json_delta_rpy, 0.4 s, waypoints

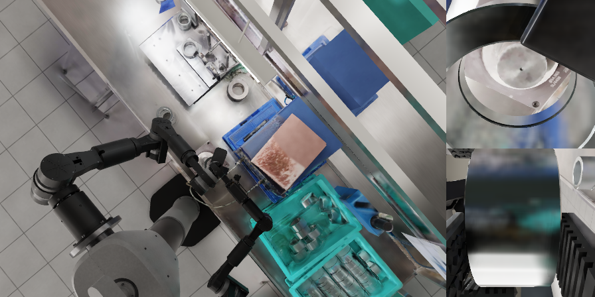R 411 75 242, -3 100 0, 0 0 -100, 35. L 410 113 256, -3 6 -100, -87 -49 -1, 76. Camera 447 102 1491, 3 3 -100, 77 -64 0

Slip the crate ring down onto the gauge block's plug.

{"right": {"position": {"x": 0.0, "y": -0.1, "z": 0.4}, "rotation": {"roll": 0.1, "pitch": 0.0, "yaw": 0.0}, "grip": 0.61}, "left": {"rotation": {"roll": 0.1, "pitch": 0.0, "yaw": 0.1}, "grip": 0.44}}
